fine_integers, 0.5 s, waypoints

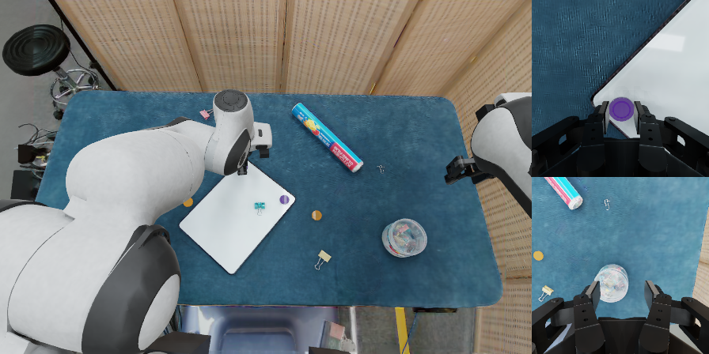R 513 -402 291, 0 0 -100, 13 -99 0, 50. L 602 110 42, 0 -1 -100, -98 -19 0, 28. Camera 245 5 861, 37 3 -93, 10 -99 1
51333,-40171,29127,-31352,-1988,67,5005,60203,10974,4192,24153,-19991,21,2778

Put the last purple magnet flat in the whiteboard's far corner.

51322,-40148,29117,-31346,-1991,60,5021,60791,10852,3198,24462,-19729,-56,7
